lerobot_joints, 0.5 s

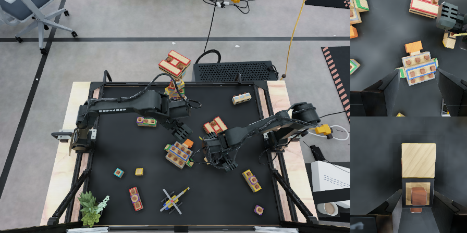R joints 11 94 51 -40 -2 -19, -57 -176 22, -6 12 -99, 87 49 1, 31. L joints 1 115 123 -79 -3 -43, 11 15 222, 5 -32 -95, -73 -66 18, 45. Camera -295 17 1010, 41 0 -91, 0 -100 0
{"right_j1.pos": 10.9, "right_j2.pos": 93.9, "right_j3.pos": 51.4, "right_j4.pos": -40.1, "right_j5.pos": -2.0, "right_j6.pos": -19.1, "right_grip.pos": 39, "left_j1.pos": 0.9, "left_j2.pos": 115.2, "left_j3.pos": 122.7, "left_j4.pos": -78.7, "left_j5.pos": -3.3, "left_j6.pos": -43.0, "left_grip.pos": 56}

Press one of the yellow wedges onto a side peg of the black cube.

{"right_j1.pos": 10.9, "right_j2.pos": 94.1, "right_j3.pos": 51.2, "right_j4.pos": -39.7, "right_j5.pos": -2.0, "right_j6.pos": -19.1, "right_grip.pos": 58, "left_j1.pos": 0.9, "left_j2.pos": 115.2, "left_j3.pos": 122.7, "left_j4.pos": -78.7, "left_j5.pos": -3.3, "left_j6.pos": -43.0, "left_grip.pos": 57}
